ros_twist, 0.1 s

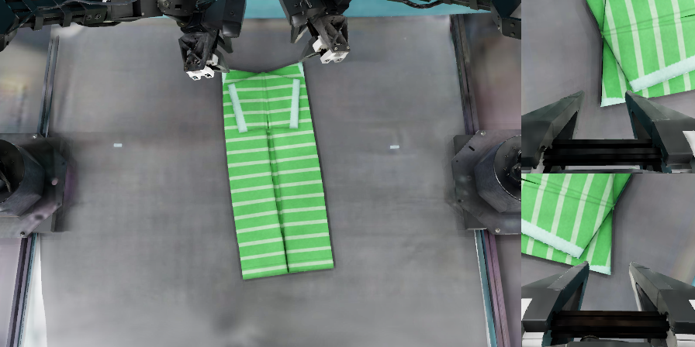R 263 -82 70, -14 44 -89, 94 34 2, 37. L 248 63 56, -7 -48 -88, -99 13 0, 38. Camera -239 -3 902, 28 0 -96, -1 -100 0

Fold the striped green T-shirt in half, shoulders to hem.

right_twist: {linear: {x: -0.006, y: -0.001, z: 0.005}, angular: {x: 0.00, y: 0.00, z: 0.00}}
right_gripper: {position: 0.038}
left_twist: {linear: {x: 0.001, y: -0.001, z: 0.006}, angular: {x: 0.00, y: 0.00, z: 0.00}}
left_gripper: {position: 0.038}
